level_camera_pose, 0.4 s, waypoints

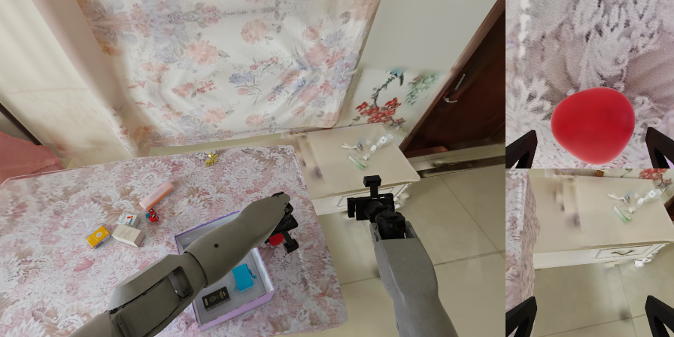R 364 739 423, 10 64 77, 99 -16 0, 89. L 74 888 366, 0 100 0, -90 0 -44, 89. Base. Camera 936, -1 80 60, 100 2 0
R591685356510564577599484500089 L518722342500600500410500456089 B500500500

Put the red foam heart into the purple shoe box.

L518728341500600500410500456090
